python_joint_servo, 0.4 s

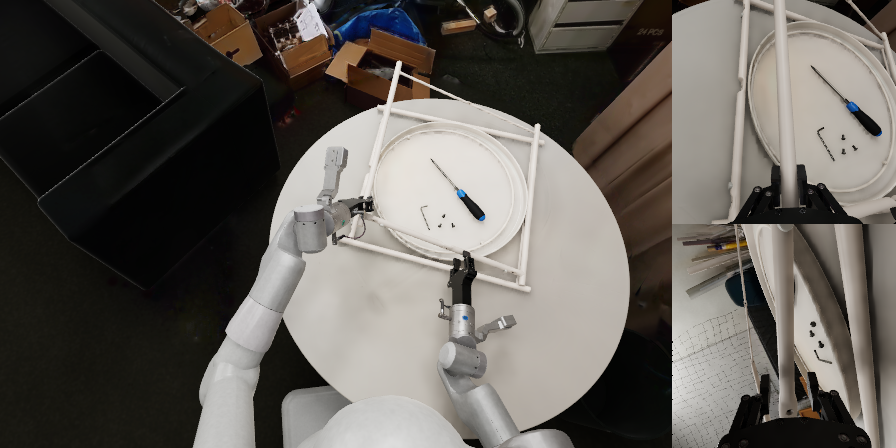R joints -26 16 -9 -112 126 -32 5, 427 -303 85, 93 -28 -24, -13 36 -92, 35. L joints -44 4 37 -75 -81 53 37, 583 -73 168, 52 -53 -67, -32 -85 42, 16. Camera 128 49 1113, 39 -4 -92, -11 -99 0
right.servo_j([-0.462, 0.283, -0.159, -1.962, 2.192, -0.551, 0.082])
right.gripper.move(0.035)
left.servo_j([-0.776, 0.065, 0.652, -1.312, -1.414, 0.923, 0.652])
left.gripper.move(0.016)

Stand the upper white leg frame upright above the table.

right.servo_j([-0.369, 0.277, -0.155, -1.878, 2.208, -0.533, 0.074])
left.gripper.move(0.000)
